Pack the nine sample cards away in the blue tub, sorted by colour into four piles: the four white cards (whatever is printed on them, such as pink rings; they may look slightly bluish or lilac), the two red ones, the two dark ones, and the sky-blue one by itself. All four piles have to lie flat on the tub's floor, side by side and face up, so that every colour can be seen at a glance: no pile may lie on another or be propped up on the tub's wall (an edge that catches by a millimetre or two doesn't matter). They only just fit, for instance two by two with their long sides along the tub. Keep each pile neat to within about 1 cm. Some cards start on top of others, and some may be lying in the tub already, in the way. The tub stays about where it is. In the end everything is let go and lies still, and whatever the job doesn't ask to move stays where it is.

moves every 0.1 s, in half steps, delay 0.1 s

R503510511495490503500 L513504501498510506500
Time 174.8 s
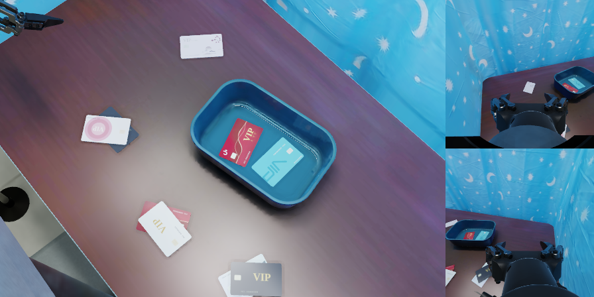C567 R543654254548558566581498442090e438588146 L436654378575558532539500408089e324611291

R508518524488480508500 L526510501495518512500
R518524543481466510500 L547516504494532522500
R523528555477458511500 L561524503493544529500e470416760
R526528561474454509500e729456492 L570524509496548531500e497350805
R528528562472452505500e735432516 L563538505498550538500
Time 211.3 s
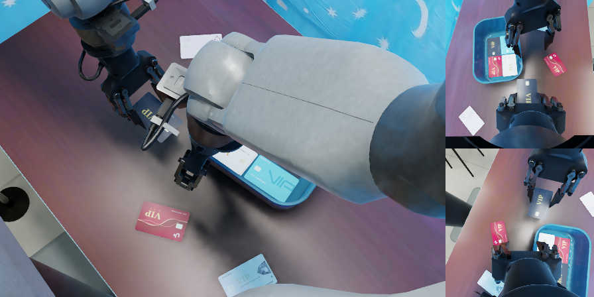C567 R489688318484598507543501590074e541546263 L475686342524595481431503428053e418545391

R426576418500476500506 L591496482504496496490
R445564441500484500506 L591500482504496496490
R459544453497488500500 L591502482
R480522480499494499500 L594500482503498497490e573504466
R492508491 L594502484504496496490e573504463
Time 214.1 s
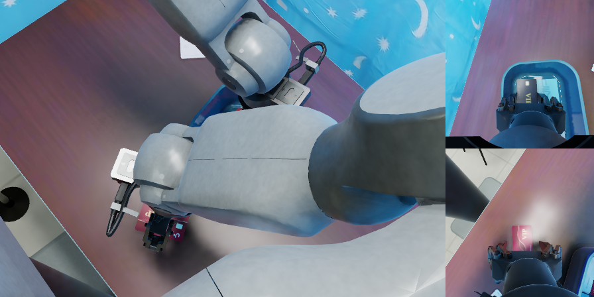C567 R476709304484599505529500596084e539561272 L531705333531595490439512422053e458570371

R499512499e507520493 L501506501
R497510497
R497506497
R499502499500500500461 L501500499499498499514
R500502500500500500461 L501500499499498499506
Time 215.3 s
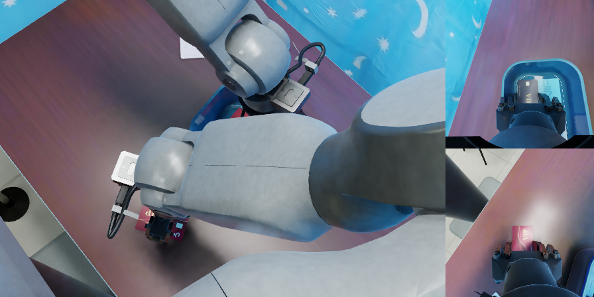C567 R475711304484599505528500596053e540563271 L531705333532594490439512421059e457570372

R515426519503502500490 L502408504
R528412535503506500490 L499382507
R543414551504510498490 L477408538500488503500
R550420561505512497490 L453448568500476506500
R559440569505514497490 L427488601499466510509
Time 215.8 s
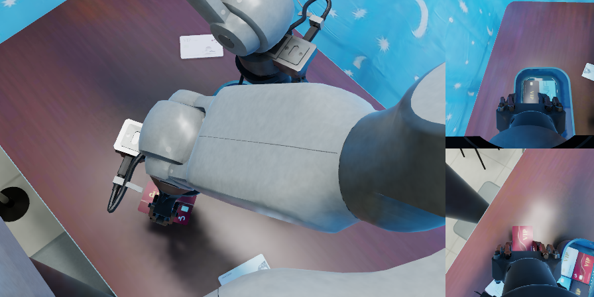C567 R480693309484599506532500595053e541550266 L529684339531595492445511417059e450555377

R566456577508516497490 L422502615498462511509
R568476579507518498490 L415510625498460511512e442468529
R568490579507518498490e491490510 L417508624496460510507e447462520
R570498584505516497504e491498519 L420520627498462509510
R568500579504516496500 L421536625496460510507
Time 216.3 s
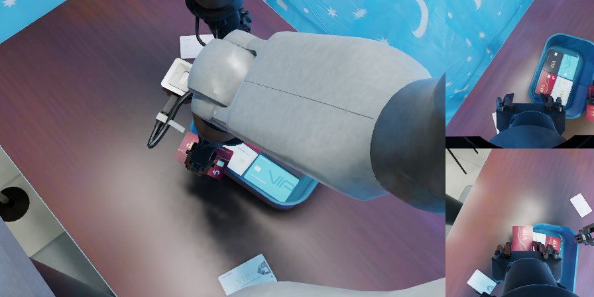C567 R496686327487598512546495589053e540544263 L508685368524597498476504403072e434550386

R564502581505516497490 L427558612495464509508
R561504579504516498490 L434574605496468507505e492530509
R551502566504514498490 L447564578498474506505e508520499
R542500556504510498490 L463544560500484506500
R517500529 L486520528500492503500
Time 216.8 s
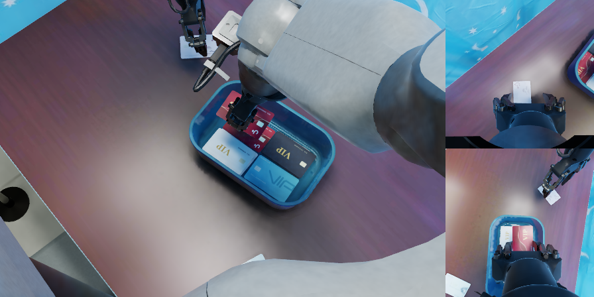C567 R513687345492598517557490582053e539547268 L492699392518598500504499400082e427556390

R502498513 L497506513
R493498505
R495498503
R495498503
R496500502
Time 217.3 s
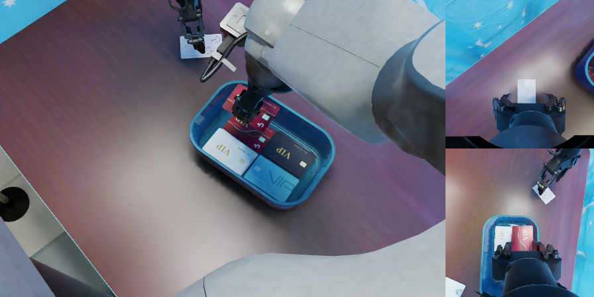C567 R515687347492598518558490581053e539548269 L491701394517599501506500400083e428557390

hold
R499500501500500500504
R500500500500500500490
R500500500500500500493
R500500500500502500493
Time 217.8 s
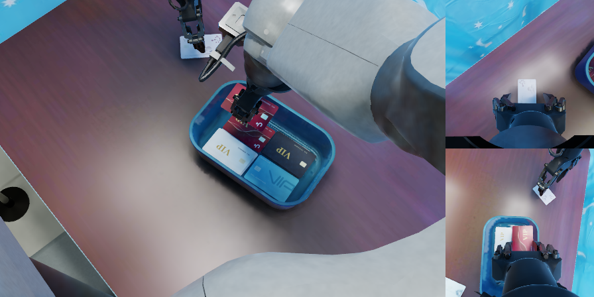C567 R514687347492598518558490581053e539548269 L491701395517599501506500400083e428557390

R500500500500502500493
hold
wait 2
R501512499 L499504499
R500526497 L499508499
R500542497500502500490 L499514499
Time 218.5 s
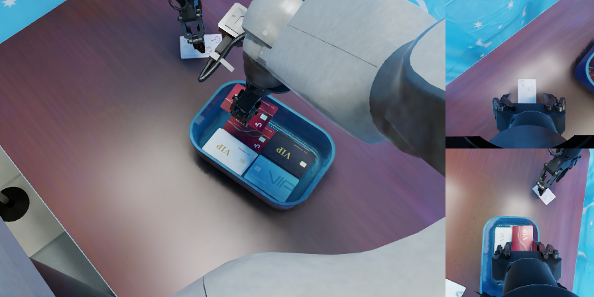C567 R514688347492598518559490580053e539549269 L491701394517599501506500400083e428557390

R501552499500504500490 L500518500e524500492
R501558499 L500520500e526500489
R500558497 L496520502
R499548499 L496518502
R499540499e503540503 L496520499
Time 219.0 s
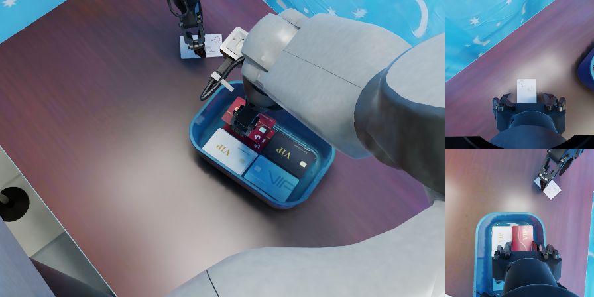C567 R514701347492598518561490579053e539558272 L491706394517599501506500400083e432559388

R500528503e504534498 L499516501
R501522501 L499512501e517502493
R504512501 L500510500e518498492
R504506501 L499510501
L500506503
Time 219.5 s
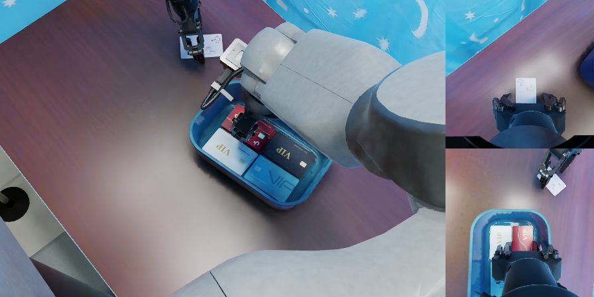C567 R514706347493598518561490579053e539564272 L491709394517599501506500400083e434560387

L499506501
R499500501500500500514 L500504500499498499461
R499500501500500500507 L500502500500498500461
L499500501500500500472e505496497
L497502497500500500491
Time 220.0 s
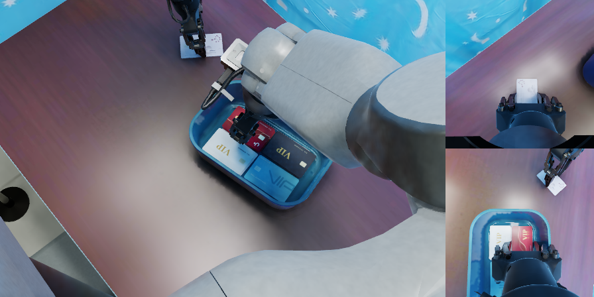C567 R515707347493598518561490579060e539564272 L491710395517598501507500400054e435561387

L497502497500500500493
L497502497500500500493
L497502497500500500493
R500476500 L497482497
R500452500 L497462497
R504408501 L507430477499508499490
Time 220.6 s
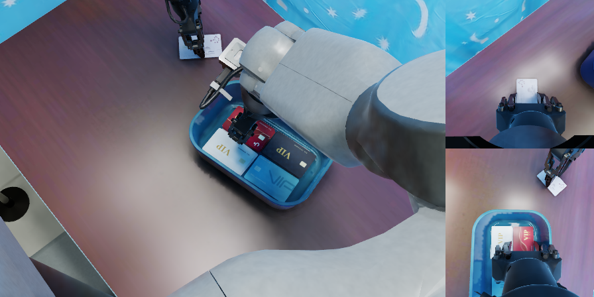C567 R514705347492598517560491579060e539562271 L491708394517599501507500400053e435558387

R508380497501498499500e512418460 L513410452499518499490
R508402461501480501500 L519410418496528499490
R507438426500464503500 L521420398494536500490
R510480378497452503509 L523444381494540500490e535442464
R506496361497442503509 L526462374494542500490e546460460
